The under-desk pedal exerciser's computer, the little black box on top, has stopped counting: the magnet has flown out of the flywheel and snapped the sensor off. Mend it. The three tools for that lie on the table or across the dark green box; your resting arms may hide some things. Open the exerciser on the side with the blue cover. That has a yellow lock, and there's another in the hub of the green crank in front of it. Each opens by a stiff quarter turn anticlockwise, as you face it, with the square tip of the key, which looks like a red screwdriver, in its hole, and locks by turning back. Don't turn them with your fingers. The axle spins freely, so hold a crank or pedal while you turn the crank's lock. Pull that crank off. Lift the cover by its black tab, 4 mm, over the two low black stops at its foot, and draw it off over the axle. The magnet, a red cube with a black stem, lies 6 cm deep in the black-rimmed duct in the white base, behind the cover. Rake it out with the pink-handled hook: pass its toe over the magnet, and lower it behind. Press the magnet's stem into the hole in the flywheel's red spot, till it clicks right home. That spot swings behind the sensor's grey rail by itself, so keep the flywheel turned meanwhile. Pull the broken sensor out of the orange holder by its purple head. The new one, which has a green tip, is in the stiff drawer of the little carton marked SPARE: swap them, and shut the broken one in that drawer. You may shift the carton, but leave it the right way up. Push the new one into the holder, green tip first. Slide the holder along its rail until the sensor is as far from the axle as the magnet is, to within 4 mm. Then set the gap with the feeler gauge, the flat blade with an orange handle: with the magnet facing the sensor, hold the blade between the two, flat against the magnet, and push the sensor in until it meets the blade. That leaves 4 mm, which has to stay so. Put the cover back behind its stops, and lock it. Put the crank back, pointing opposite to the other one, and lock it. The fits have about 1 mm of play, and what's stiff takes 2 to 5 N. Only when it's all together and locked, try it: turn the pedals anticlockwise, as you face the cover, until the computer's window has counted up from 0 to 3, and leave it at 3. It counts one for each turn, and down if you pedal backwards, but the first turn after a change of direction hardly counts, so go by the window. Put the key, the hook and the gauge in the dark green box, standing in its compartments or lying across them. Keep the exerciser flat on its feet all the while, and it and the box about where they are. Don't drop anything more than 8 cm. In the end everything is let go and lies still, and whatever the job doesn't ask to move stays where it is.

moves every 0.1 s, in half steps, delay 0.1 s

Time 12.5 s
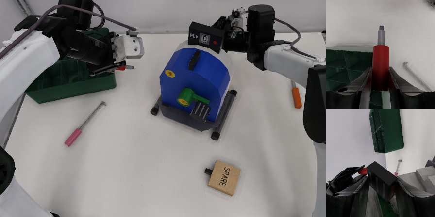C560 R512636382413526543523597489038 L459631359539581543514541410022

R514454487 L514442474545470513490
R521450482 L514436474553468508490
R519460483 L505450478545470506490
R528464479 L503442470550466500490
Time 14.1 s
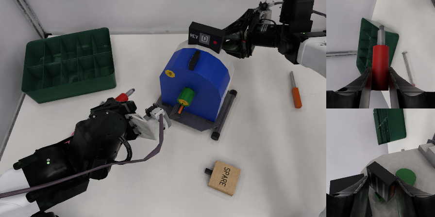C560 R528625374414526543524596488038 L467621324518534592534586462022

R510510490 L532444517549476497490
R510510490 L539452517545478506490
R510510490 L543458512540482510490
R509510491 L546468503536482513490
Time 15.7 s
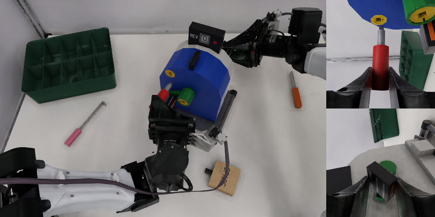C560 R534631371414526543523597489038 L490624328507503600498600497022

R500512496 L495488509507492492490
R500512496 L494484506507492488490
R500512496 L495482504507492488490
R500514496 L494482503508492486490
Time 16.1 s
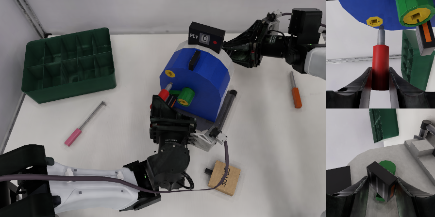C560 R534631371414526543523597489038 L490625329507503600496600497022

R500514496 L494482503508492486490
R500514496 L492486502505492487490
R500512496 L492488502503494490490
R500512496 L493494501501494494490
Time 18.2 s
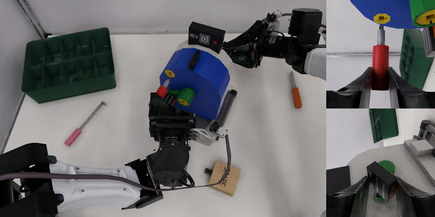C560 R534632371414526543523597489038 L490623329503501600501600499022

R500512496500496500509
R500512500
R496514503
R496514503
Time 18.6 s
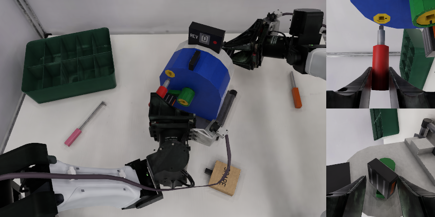C560 R535631370413525542523597491047 L490623329503501600501600499022

R495510504498502504500
R494506506500502509500
R492502507502502513500
R491496509503502515500
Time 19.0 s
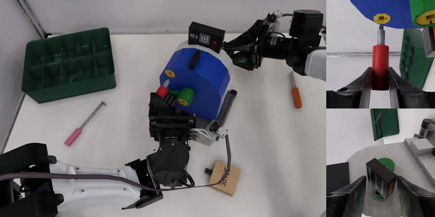C560 R535632370412523542521597492047 L490623329503501600501600499022

R488494509504500518500
R490494510504500518500
R490496510504500518500
R490496510503500520500
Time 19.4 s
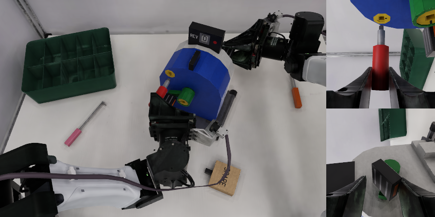C560 R534630371411515543514599496047 L490623329503501600501600499022

R488494509505500521500
R490494510506500519500
R490492510506500519500
R488492509504500518500
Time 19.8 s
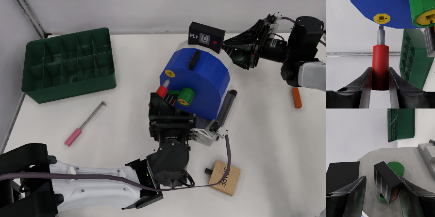C560 R534629372410506544506600499047 L490623329503501600501600499022

R489494508502502513500
R490498506500502509500
R489502503499502506500
R490506506497502505500
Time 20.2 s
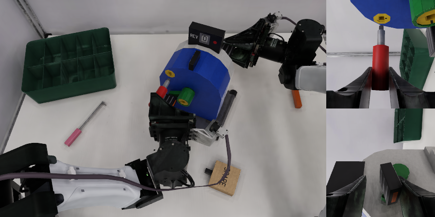C560 R533627372410501544502600503047 L490623329503501600501600499022

R490510506495500504500
R490510506494502503500
R490512506494502503500
R494506506
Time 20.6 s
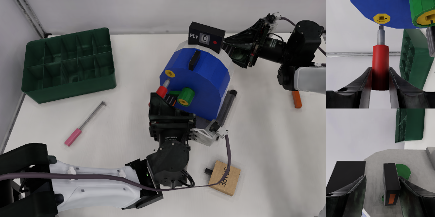C560 R533628372410500543501600502047 L490623329503501600501600499022

R497502505499502502460
R503500506500502500460
R503500506500502500471
R504496505503502499492
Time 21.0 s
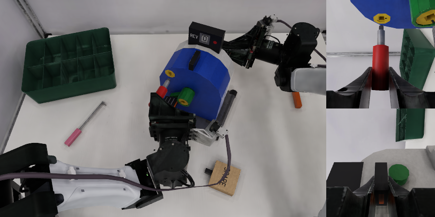C560 R531629372410500543500600500016 L490623329503501600501600499022

R504496505501502498491
R504496505501502498491
R504496505
R503496504
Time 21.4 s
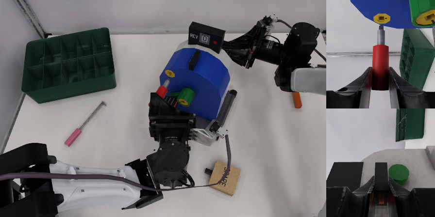C560 R531629372410500543500600500016 L490623329503501600501600499022

R503496504
R501496503
R501496503
R501496503
R501496503
R501494503
R501494503
R501494503
R501498503499502497514
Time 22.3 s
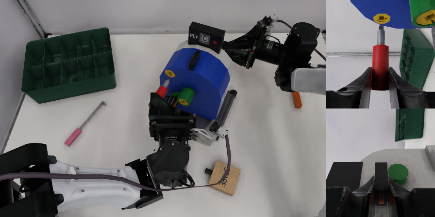C560 R531629372409500542500600500016 L490623329503501600501600499022

R502500501498502492500
R504502502495502488500
R504496497496500486490
R503488495499498486489
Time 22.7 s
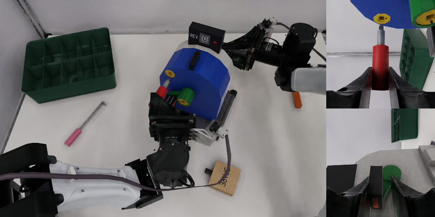C560 R532633372410506544504600495027 L490623329503501600501600499022

R504480493500498484492
R505476491501498485500
R503474490502496483500
R505474491502496483500
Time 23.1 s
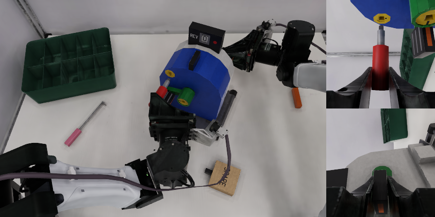C560 R532636372411515544512599490018 L490623329503501600501600499022

R505476491502496483500
R506476489501496485500
R504478489499496486500
R504474489501496489500
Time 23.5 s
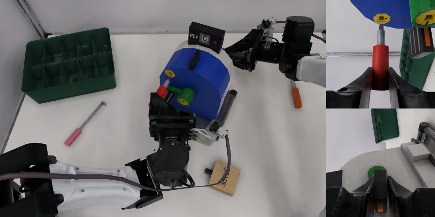C560 R533637372413524543520597487018 L490623329503501600501600499022

R503468490506498494500
R500466491508498498500
R499462493509496500500
R499460493508496502500
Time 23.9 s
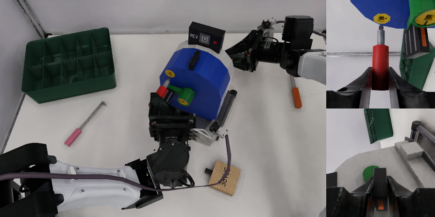C560 R533639372414528542524596485018 L490623329503501600501600499022

R499460493508496502500
R498460495510496503500
R498464495510496503500
R497476496506496501500
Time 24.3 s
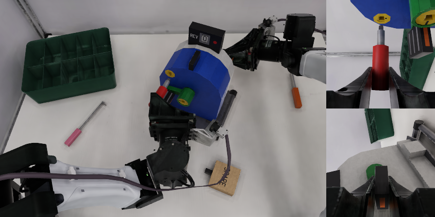C560 R533635371414527543524596487018 L490623329503501600501600499022

R499488497
hold
R499504497
R499508497497500501488
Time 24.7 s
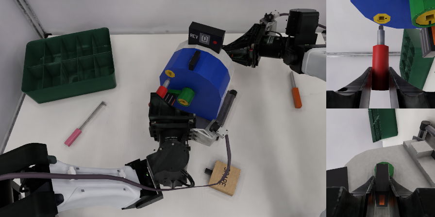C560 R533632371413526542524597490018 L490623329503501600501600499022

R500508500497500501488
R500508500497500501491
R500508500497500501491
R500508500497500501491
R500508500
R500508500
R500508500
R500508500
R500508500
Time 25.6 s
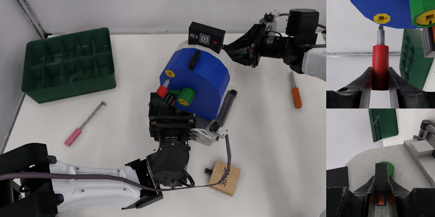C560 R533633371413526542523597489016 L490623329503501600501600499022

R500508500
R500508500
R500506500
R500506500
R500506500
R500506500
R500506500
R500506500
R500506500
R500504500
R500504500
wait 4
L502500505
L500500512503502499490
L502502517
L502504522
L503508520
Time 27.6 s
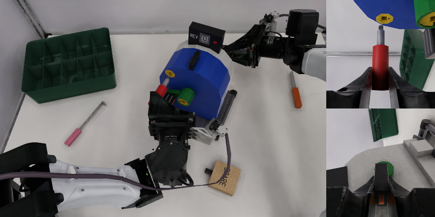C560 R533633371413526542523597489016 L489622330502499600503600501022

L507512515
L509512512
L509512509
L508514511
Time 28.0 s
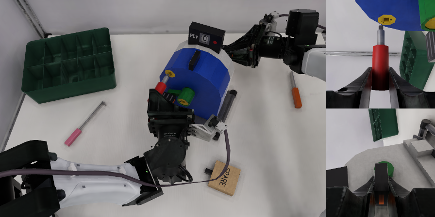C560 R533633371413526542523597489016 L489622331502499600504600501022

L506514510
L506514510
L504512509
L503506506
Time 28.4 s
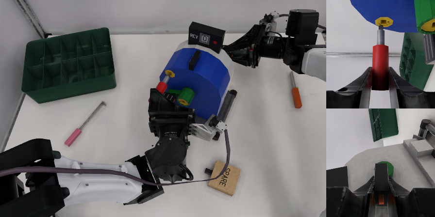C560 R533633371413526542523597489016 L490623332503499600502600501022

L503500504
L503500504
L501500503501500498490
hold
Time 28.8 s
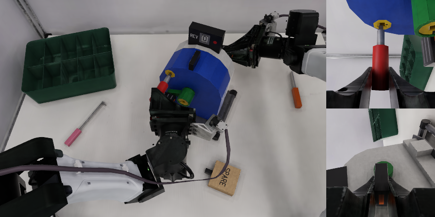C560 R533633371413526542523597489016 L490623333503499600502600501022

L499502502
hold
L499502502
hold
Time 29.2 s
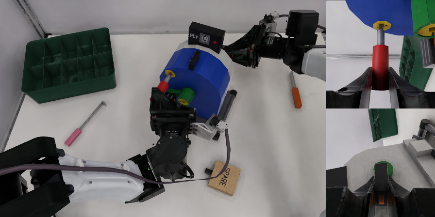C560 R533633371413526542523597489016 L490624333503499600503600501022

L499500502
L501500503
hold
L501500503
L501500503
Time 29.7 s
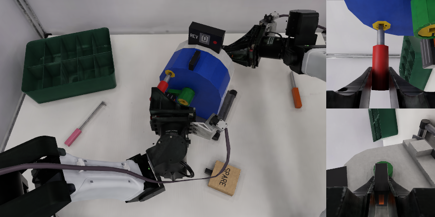C560 R533633371413526542523597489016 L490624334503499600503600501022

L502500505
L504500509
L506500510
L506500510
L506500510
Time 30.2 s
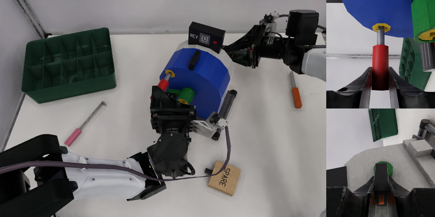C560 R533633371413526542523597489016 L491624335503499600503600501022

L508498511
L505498507
L504498505
L503498504
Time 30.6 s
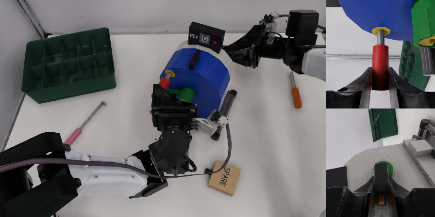C560 R533633371413526542523597489016 L491624336503499600503600501022

L503498504
L503498504
L503498504
L503498504
L503498504
L504498502498502492490
L505500503493502485490
L504500502488502473490
L504500502482504465490
L504500502480504457490
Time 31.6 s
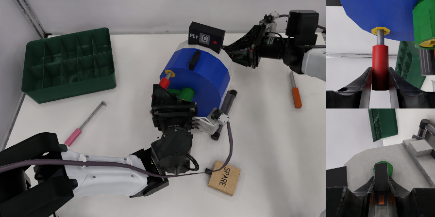C560 R533633371413526542523597489016 L491624336501502600510599498022

L504500502479506452490
L502502501477506446490
L502502501474506443490
L502502501474504440490
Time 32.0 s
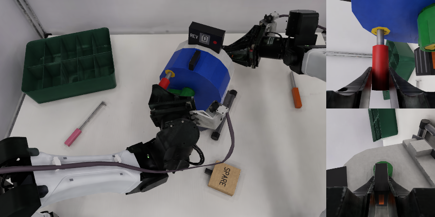C560 R533633371413526542523597489016 L491624336503511599528595488022

L504502502473504437490
L502502501473502437490
L502502501473502437490
L503502499473502437490
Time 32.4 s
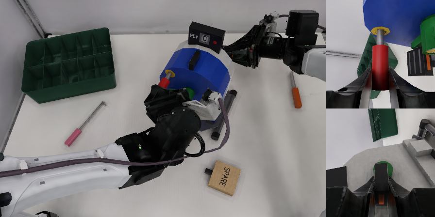C560 R533633371413526542523597489016 L491624336508522597550584477022

L503502499473502437490
L503502499473502437490
L502502501473500437490
L503502499473500437490
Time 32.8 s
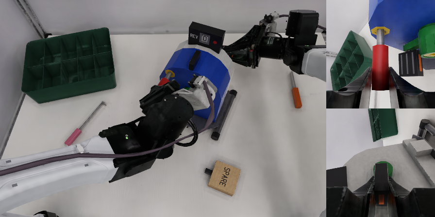C560 R533633371413526542523597489016 L491624336516531594569565467022

L503502499473498437490
L504502500472498439490
L504502500474498440490
L503502499473498442490
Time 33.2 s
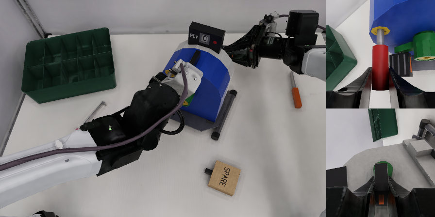C560 R533633371413526542523597489016 L491624336525538589582540460022

L504502500474498440490
L504502500474496440490
L505504498474496440490
L505504498474496440490
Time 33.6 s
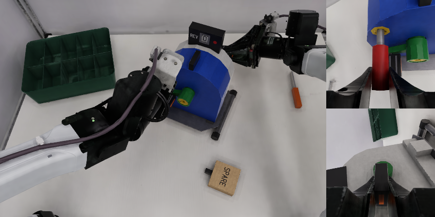C560 R533633371413526542523597489016 L491624336535542583589513456022

L505506498475498441490
L505506498478498445490
L505506498479496450490
L505504498486496463490
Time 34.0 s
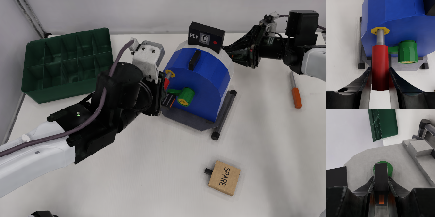C560 R533633371413526542523597489016 L491624336545543578589485456022

L504504497491496475490
L503506499497496485490
L502506501500494488490
L500506500504494500490
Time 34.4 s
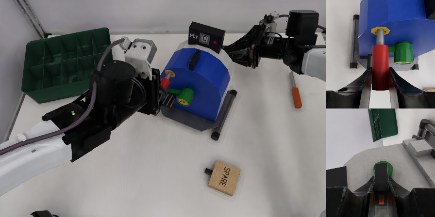C560 R533633371413526542523597489016 L491624336547543577588479457022

L500506500510494510490
L498506499514494519490
L496506498518494526490
L488506484516494525490
L482506470512496520490
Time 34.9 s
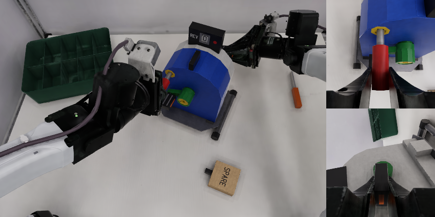C560 R533633371413526542523597489016 L491624336544542579590488457022

L469504444508496514490
L456504421506496510490
L456504421503496506490
L459514430507494515490
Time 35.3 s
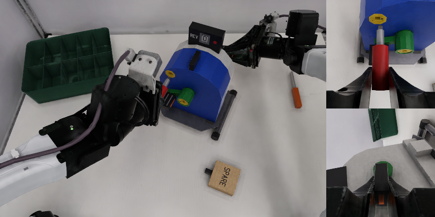C560 R533633371413526542523597489016 L489623327544541580589492455022

L458534438511490526490
L472558455515490543490
L482560474520490552490
L489550494527488556490
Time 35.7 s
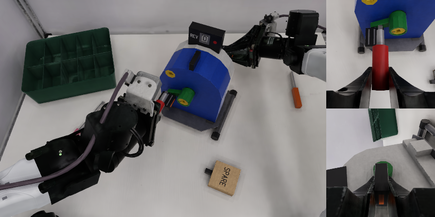C560 R533633371413526542523597489016 L489626318541541581588505453022

L491546504530486558490
L493536501534486555490
L495526497536488554490
L495518493537488552490
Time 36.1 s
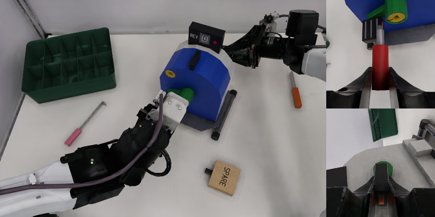C560 R533633371413526542523597489016 L491633317530541586583533455022

L492516489537488552490
L491512484540488552490
L488506480540486552490
L487504474541486550490
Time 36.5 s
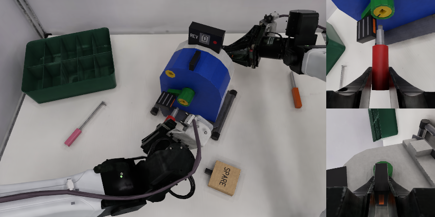C560 R533633371413526542523597489016 L495637315523535591572557460022

L484504471538484551490
L478496477532486538490
L477490488531486535490
L480484496531486531490
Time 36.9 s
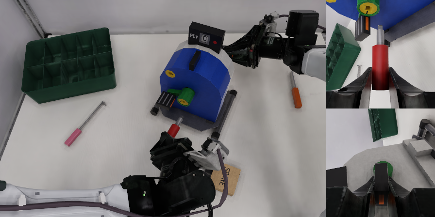C560 R533633371413526542523597489016 L497639311517527595558575468022

L480484503530486532490
L482490504527488533490
L484488505524488531490
L483488507521488528490
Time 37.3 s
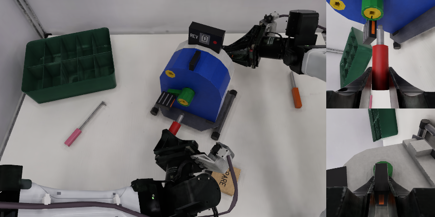C560 R533633371413526542523597489016 L498638313512519597548585477022

L480492503520490527490
L480492503518490526490
L479492505519490524490
L477496505517488523490
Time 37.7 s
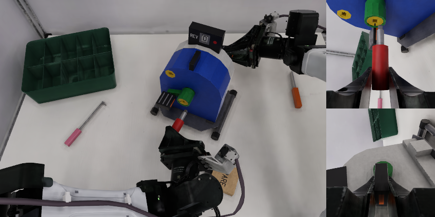C560 R533633371413526542523597489016 L499637314511514598540590483022

L475500504514488524490
L473500503514488524490
L470498500511488517490
L470502497509488512490
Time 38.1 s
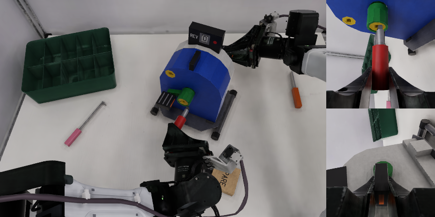C560 R533633371413526542523597489016 L500637316510509599532594488022

L469502494505488507490
L469504494503490506490
L469508494502490508490
L470510493502490508490
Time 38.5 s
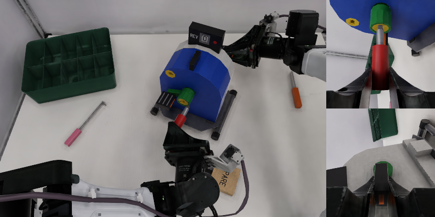C560 R533633371413526542523597489016 L500636316509507599531595490022

L473508495502490505490
L482504495501494503490
L490502497
L496502498
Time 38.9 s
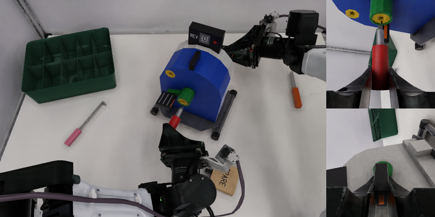C560 R533633371413526542523597489016 L496637316505507600528596492022

hold
L504498497
L504498497
L503498499
L503498499
L503498499
L503498499
L503498499
L503498499
L503498499
L503498499
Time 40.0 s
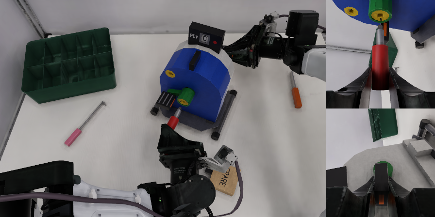C560 R533633371413526542523597489016 L496637315504507600528596492022

L503498499
L503496499
L503496499
hold
hold
